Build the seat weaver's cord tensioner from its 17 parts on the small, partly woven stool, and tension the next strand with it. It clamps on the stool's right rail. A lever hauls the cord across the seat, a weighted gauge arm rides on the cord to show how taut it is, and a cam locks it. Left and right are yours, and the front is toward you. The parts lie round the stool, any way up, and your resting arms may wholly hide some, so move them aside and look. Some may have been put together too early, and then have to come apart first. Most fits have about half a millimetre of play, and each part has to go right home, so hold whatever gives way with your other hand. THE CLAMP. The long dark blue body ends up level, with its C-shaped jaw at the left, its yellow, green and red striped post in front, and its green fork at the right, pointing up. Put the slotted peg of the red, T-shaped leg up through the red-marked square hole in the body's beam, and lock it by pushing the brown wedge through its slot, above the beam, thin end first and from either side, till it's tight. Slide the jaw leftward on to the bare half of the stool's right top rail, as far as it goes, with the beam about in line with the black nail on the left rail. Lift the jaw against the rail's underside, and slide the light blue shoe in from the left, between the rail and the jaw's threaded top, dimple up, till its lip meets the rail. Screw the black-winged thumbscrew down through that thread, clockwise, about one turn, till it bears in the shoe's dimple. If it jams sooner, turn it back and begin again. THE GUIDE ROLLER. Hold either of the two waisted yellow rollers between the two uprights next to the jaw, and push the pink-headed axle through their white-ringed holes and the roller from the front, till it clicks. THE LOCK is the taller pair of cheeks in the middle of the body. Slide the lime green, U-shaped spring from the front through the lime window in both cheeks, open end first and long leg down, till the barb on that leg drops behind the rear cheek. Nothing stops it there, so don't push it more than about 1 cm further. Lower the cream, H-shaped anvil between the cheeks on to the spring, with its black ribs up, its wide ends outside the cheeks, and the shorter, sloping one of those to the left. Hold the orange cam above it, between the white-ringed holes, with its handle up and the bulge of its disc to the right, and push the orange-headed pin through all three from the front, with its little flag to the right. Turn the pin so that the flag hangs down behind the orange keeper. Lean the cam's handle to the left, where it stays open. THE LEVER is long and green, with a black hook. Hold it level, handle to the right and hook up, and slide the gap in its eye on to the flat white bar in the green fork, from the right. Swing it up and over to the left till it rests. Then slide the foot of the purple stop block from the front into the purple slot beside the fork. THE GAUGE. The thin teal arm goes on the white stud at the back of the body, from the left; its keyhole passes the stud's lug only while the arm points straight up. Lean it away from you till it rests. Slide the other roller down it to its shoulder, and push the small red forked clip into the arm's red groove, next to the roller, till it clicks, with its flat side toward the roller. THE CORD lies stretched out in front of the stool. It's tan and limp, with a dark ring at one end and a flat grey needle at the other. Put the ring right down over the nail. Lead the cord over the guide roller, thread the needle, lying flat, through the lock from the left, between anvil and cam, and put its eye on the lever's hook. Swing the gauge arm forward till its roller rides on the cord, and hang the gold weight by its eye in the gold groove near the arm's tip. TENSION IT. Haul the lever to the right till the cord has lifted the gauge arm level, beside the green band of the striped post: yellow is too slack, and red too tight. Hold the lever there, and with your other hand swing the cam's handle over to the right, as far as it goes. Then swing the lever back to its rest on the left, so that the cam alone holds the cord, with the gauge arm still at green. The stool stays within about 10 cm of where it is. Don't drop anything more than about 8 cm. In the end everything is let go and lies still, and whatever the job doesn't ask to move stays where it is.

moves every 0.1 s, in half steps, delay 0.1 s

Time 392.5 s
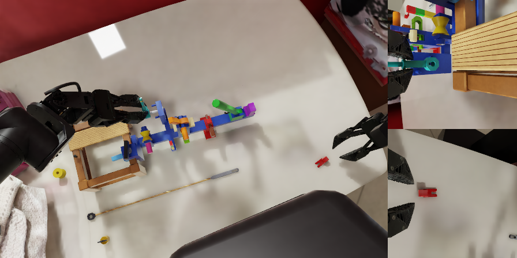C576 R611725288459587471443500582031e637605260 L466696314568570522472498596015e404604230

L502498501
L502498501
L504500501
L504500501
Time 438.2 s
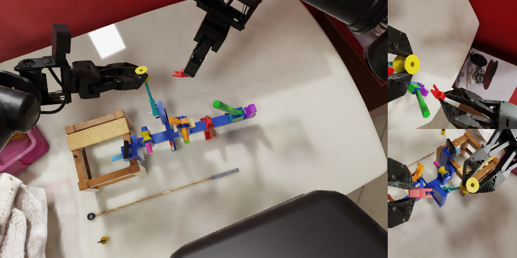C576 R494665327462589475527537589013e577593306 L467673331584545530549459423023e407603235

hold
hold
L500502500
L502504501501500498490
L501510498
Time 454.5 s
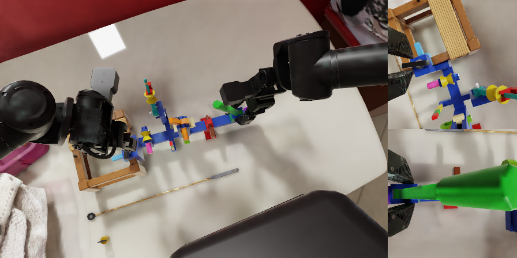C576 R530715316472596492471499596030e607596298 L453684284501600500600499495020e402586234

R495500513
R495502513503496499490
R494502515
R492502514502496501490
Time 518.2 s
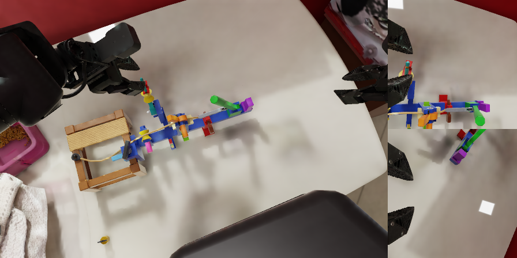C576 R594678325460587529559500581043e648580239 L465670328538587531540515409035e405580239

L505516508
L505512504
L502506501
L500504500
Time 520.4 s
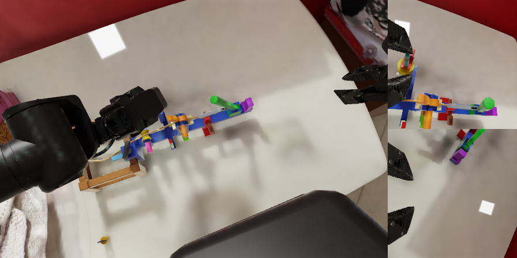C576 R594678325460587529559500581043e648580239 L472678311527580554548537421035e399589228

L509522448522486509500
L516526446510492502500
L513536449509494504500
L504538456522488509500
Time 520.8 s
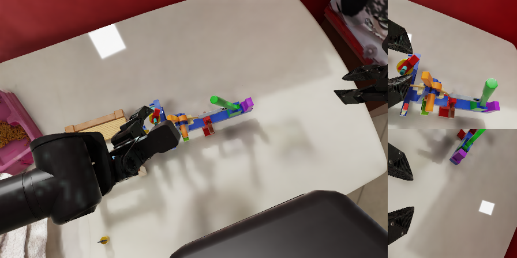C576 R594678325460587529559500581043e648580239 L473681305518571568552552432035e399596225

L512540451509494504500
L515548456507494503500
L510548469519488505500
L513550462507494503500
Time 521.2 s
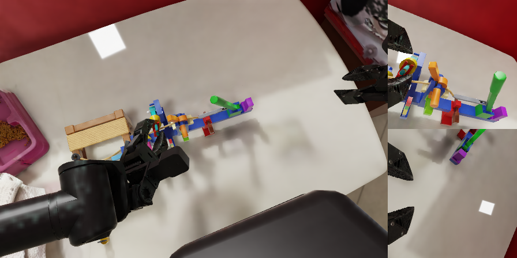C576 R594678325460587529559500581043e648580239 L474687299511564576554560441035e401604224

L510554468507494503500
L503556482517490506500
L506556472507494505500
L504552478507494503500
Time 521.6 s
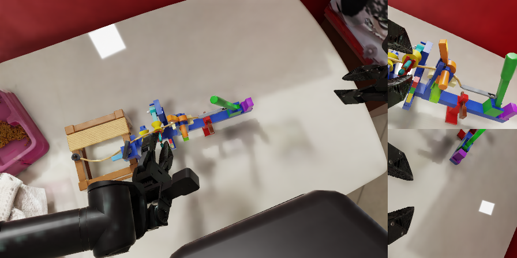C576 R594678325460587529559500581043e648580239 L476699292504557582555567450035e407616223

L502546490513492505500
L503548480507494505500e527536502
L507526475
L508512473
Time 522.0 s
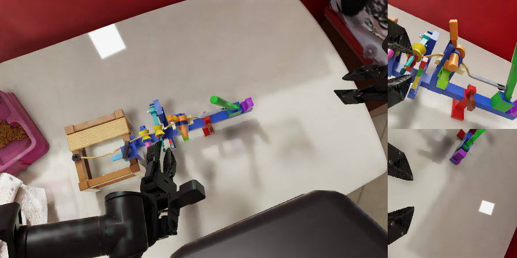C576 R594678325460587529559500581043e648580239 L477705291500552586555571457035e411622223

L508510473
L509506478
L507504481
L506502483
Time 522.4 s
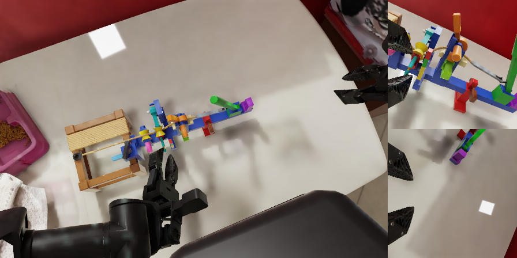C576 R594678325460587529559500581043e648580239 L478707285500551586555572457035e411624221

L506502485
L503502486e503514482
L506502485e502514479
L501502487
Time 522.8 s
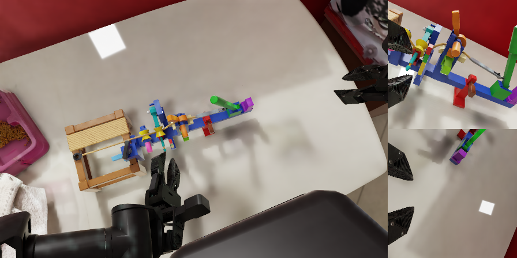C576 R594678325460587529559500581043e648580239 L479707283500551586555572457035e412625220

hold
L495498502
L495498502
L497498503
hold
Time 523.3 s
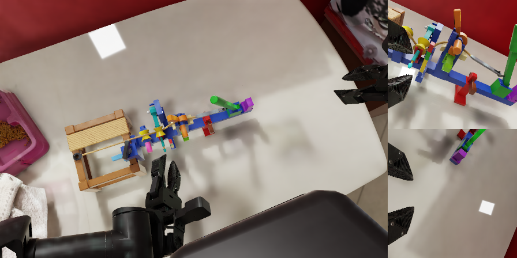C576 R594678325460587529559500581043e648580239 L480707282500552586555571457035e412626218

hold
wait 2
R481468495499488497494 L487476472504490491500
R461438489500476496494 L477452444503484482500
R439446496502472494495 L471472426500482478500
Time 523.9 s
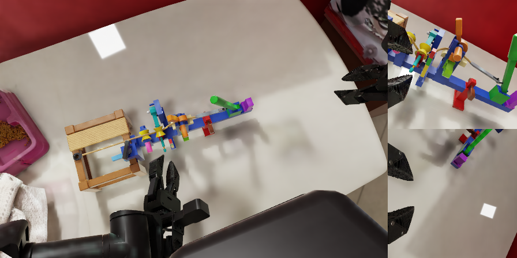C576 R591674324459588526554500584041e648579240 L478703279498550587560570461035e410625215

R431474495501474492500 L466492431502482479500
R432488493498476493500 L467508436500486483500e479488427
R431492495500476496500 L467512436500486483500e483486427
R429494496500474494500 L464514432499484480500
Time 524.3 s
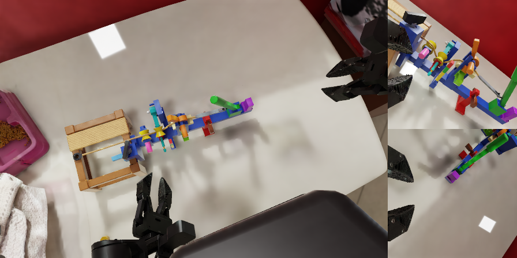C576 R577669322460590518537498593038e646578249 L471700266495548588575560472035e404621200

R427494493500474494500 L464516432498484482500
R425496495500476496500 L464518432499486485500
R425498495500476496500 L464518432500486483500
R424498496500476494500 L462520432498486482500
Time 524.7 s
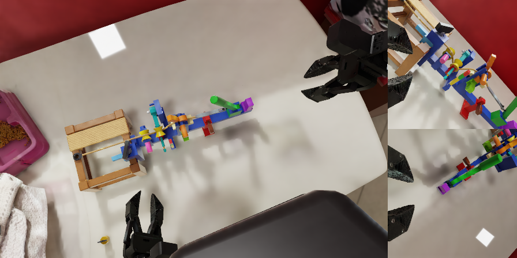C576 R563669321461591511521497598037e642578262 L464702254492548588585549481035e402618190

R424498496500476494500 L460520431500484483500e498486450
R420498495500474496500 L460520431500484483500e502490451
R425500495500476496500 L462520432498484484500
R427502495500476494500 L461520434500486483500
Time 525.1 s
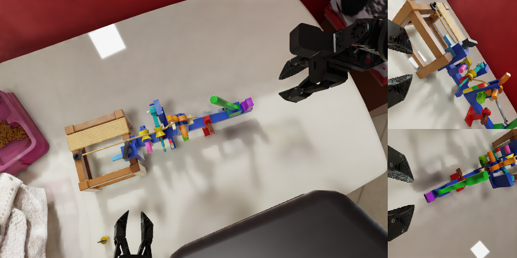C576 R551669320463593505506497600037e636578274 L457705243489548587592539490035e402616182

R425502495500476494500 L461520434502486484500
R425502495500476496500 L462522432499486485500
R427506495500476496500 L465522435500486483500
R426510497500476494500 L465522435501486481500
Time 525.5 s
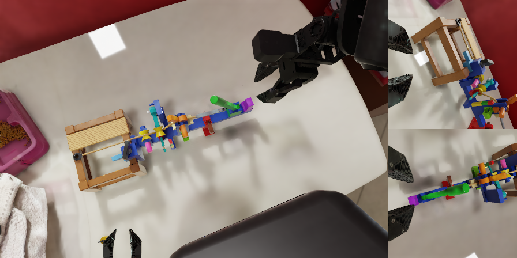C576 R536669319467594499490498599037e625578287 L449708231485548587596527502035e403616178

R429514494498476493500 L467522436500486483500e515508467
R438530493500480496500e436520544 L466524438500486483500e520512465
R451542494500486496500e447526533 L466524444500486483500
R461546485497490497500 L471522452499488485500
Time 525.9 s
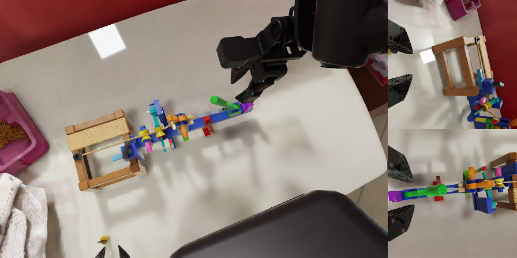C576 R522675318471596494475498597037e611580297 L440712218482549585598512514035e406619173

R471534491499492497500 L481516467500492489500
R489518496 L485518483501494492500
R497506497 L485522494500494494500e515512482
L487522499500496494500e515510482
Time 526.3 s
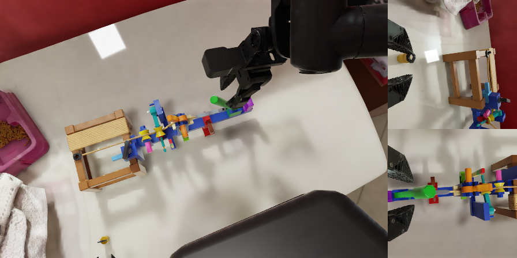C576 R519678317472596493471499596037e606583300 L437716214481550584598506519035e409622171

L487516495500496496500
L493514497501498496500
L494512498501498496500
L494514498500496496500
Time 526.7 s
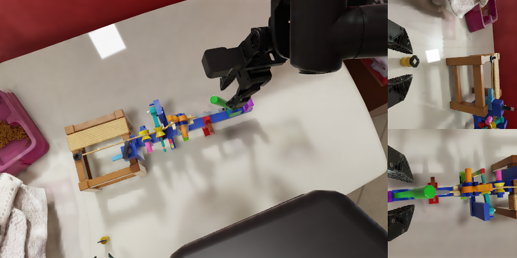C576 R519679317472596493471499596037e606583300 L434719214480550584598503522035e411624169

L494512498
L498510499501498496500
L501506498e508502490
L503504497e504498489
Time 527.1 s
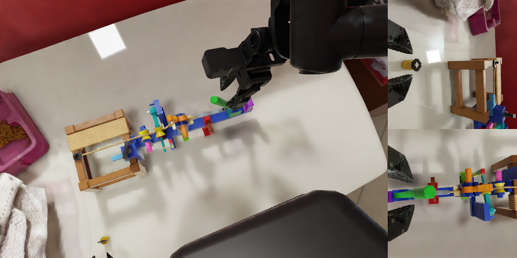C576 R519679317473596493471499596037e606583300 L433721214479550584597501524035e413625169

L500502496
hold
hold
hold
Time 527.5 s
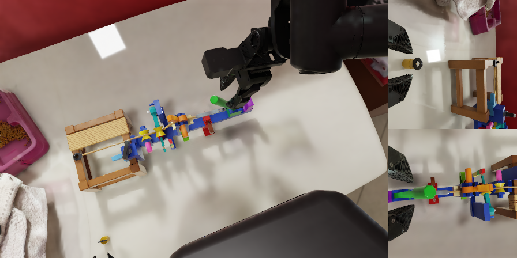C576 R519679317473596493471499596037e606583300 L433721214479550584597500524035e413625168

R496512499500496500500
R492522499500494500500
R493524495498494499500
R495520496498494499500
R496512499
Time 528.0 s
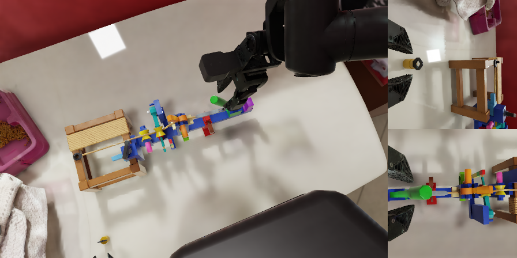C576 R517682317473596491467499594037e605584301 L433721214479550584597500524035e413625167

R498512499
R498514499
R498516499
R498516499
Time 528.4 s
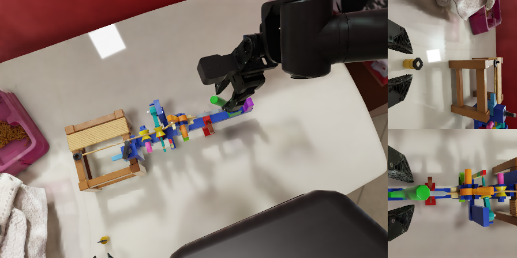C576 R516684316473596491467500594037e604585301 L433721214479550584597500524035e413625167

R498512499
R500506500
hold
R501500503500500500463
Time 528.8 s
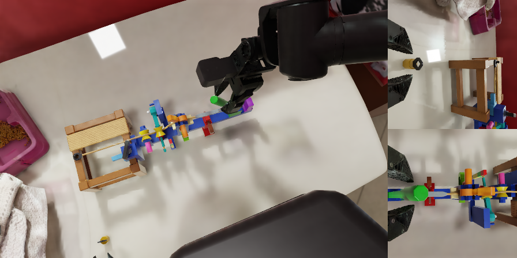C576 R516686316473596491467500594037e603586301 L433721214479550584597500524035e413625167

R501500503500500500463
R502500501500500500473
R502500501502500501479
R502500501502500501479
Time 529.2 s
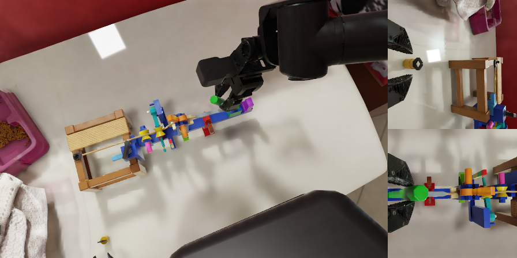C576 R516686316473596491466500594022e603586301 L433721214479550584597500524035e413625167

R499500502500500500479
hold
hold
hold
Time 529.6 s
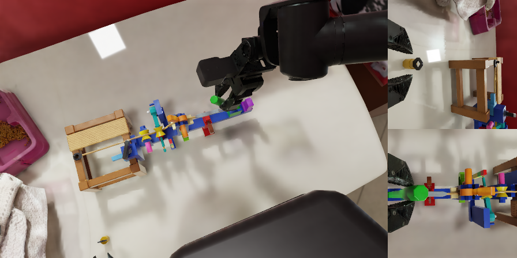C576 R516686316473596491466500594022e605586300 L433721214479550584597500524035e413625167

hold
R517492506494500515490
R532486512490500531490
R547484518488504536490
R549486519486504535490
R534494513492502521490
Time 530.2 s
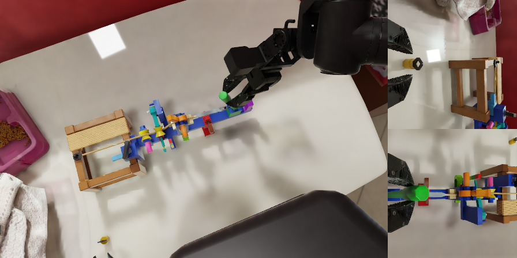C576 R521683318454587484465499594022e617587293 L433721214479550584597500524035e413625167

R530498512494502517490
R526496510492500521490
R531498514492504521490
R520502510496504511490
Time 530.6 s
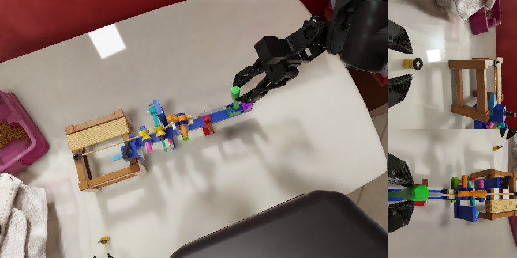C576 R526682320441578479465499594022e624588287 L433721214479550584597500524035e413625167

R517502506495502509490
R517500506496500511490
R519502507496502511490
R517502506496502511490
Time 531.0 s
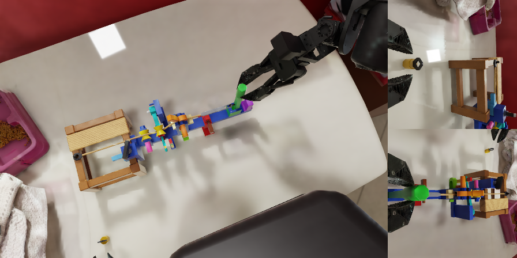C576 R529682321435572477466499594022e625590285 L433721214479550584597500524035e413625167

R517502506494502510490
R517502506494502510490
R511502504497500507490
R506502502
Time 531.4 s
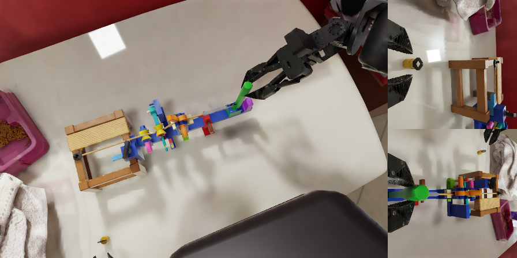C576 R532682322429566475466499594022e626591285 L433721214479550584597500524035e413625167

hold
hold
hold
L497518507
L496538516
